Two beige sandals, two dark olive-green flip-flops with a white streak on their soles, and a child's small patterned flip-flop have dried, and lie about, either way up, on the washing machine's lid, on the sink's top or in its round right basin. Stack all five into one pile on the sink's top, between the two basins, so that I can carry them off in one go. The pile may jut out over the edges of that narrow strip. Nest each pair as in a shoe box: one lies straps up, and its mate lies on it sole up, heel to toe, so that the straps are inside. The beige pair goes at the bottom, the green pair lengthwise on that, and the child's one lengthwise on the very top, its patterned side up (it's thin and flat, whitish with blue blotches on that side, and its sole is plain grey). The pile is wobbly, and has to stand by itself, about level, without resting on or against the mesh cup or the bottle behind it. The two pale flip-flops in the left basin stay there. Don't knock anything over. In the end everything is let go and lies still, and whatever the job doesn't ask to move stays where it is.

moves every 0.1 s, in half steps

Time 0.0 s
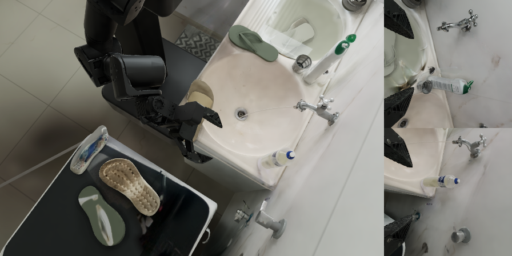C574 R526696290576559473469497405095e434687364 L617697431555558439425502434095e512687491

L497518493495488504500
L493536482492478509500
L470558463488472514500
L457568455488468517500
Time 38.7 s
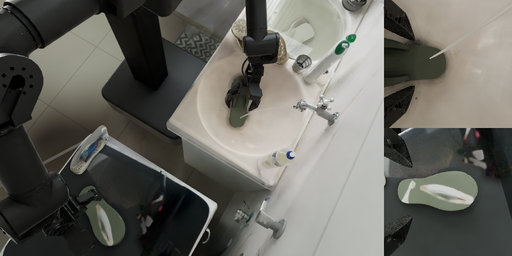C574 R419730245505600500427503431094e422604302 L558794347483587453402487511083e555682441

L500498497498502501465
L504498499500500500481
L503500500502500499486
L501500502500500500486
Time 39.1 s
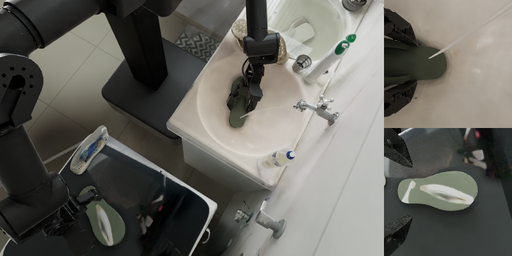C574 R419730245505600500427503431094e422604302 L558794347483586453402487512070e556682441

L500500500500500500486
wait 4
R504514499 L499478498
R506530498 L500458497
R509546498498502501500 L500416484494492499490
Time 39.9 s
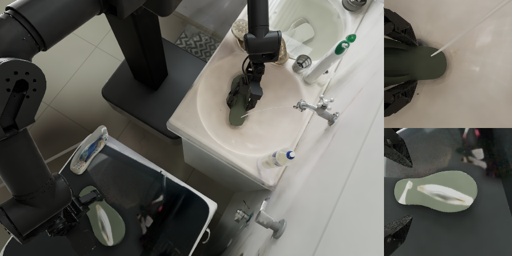C574 R420732244505600500427504432094e422606302 L557791348483587454402487512070e557682443

R507554497 L503382475490486500490
R510554500 L502362480486474501490
R507550497 L508362494485462497490
R505538496 L513368520485452497490
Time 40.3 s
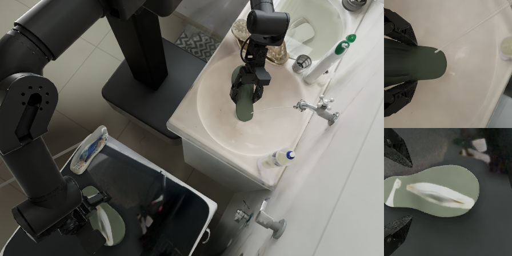C574 R422743243504600499427502432094e424616300 L559762347498584445401490489070e556685458

R504530499 L520374538486446496490
R503518500 L532388562489442496490
R500512500 L532396572489442496490
R499504498498500501464 L540412591492442493490
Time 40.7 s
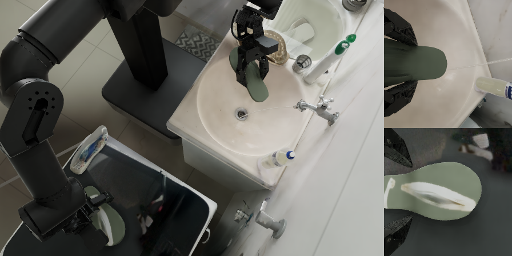C574 R422747243504600499426502432093e424620300 L567740360526579445414493450070e536691470

R500502500498500501464 L540422601493444495490
R498500501500500500469 L542440610498448494490
R497498500500500500482 L547452616498450491490
R497500500498498501488 L548472621501456492490e450478576
